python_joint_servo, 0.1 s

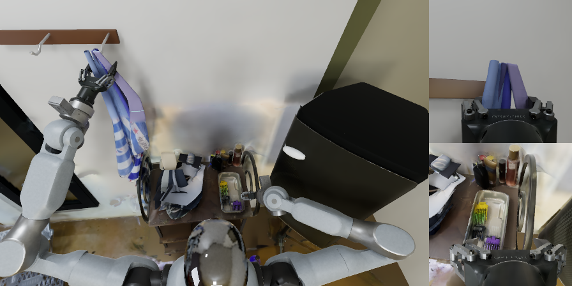R joints -107 -21 75 137 148 -28 56, 410 -212 228, 53 10 -84, 18 -98 -1, 102. L joints 100 16 -99 -89 -105 16 -1, 615 367 824, 90 -28 34, -30 -95 0, 74. Camera -112 21 1235, 65 -4 -76, -3 -100 3
right.servo_j([-1.862, -0.366, 1.312, 2.391, 2.587, -0.491, 0.974])
right.gripper.move(0.102)
left.servo_j([1.753, 0.283, -1.725, -1.545, -1.828, 0.273, -0.018])
left.gripper.move(0.074)

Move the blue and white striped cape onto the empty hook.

left.servo_j([1.684, 0.180, -1.755, -1.650, -1.815, 0.361, -0.040])
left.gripper.move(0.034)
